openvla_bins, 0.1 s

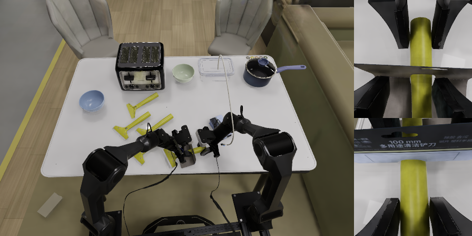R 116 147 947, -50 62 61, -26 -78 57, 27. L 49 141 926, 58 31 76, 25 82 -52, 39. Camera 906, 0 -54 -84

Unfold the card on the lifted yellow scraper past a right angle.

128 128 128 128 128 128 0 122 130 128 127 127 130 125
